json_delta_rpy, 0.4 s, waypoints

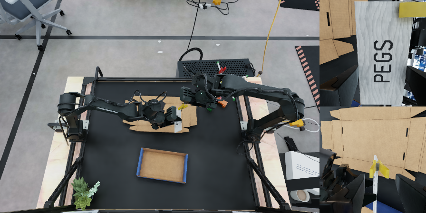R 99 -115 217, 11 49 -86, 1 -87 -49, 34. L 37 -58 137, 0 -86 -50, 0 -50 86, 53. Camera -294 19 1025, 42 0 -91, 1 -100 0

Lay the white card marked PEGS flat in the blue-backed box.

{"right": {"position": {"x": 0.3, "y": -5.9, "z": 9.7}, "rotation": {"roll": 0.0, "pitch": 0.2, "yaw": -0.1}, "grip": 0.52}, "left": {"position": {"x": 0.3, "y": 0.1, "z": 0.9}, "rotation": {"roll": 0.2, "pitch": 0.0, "yaw": 0.3}, "grip": 0.15}}
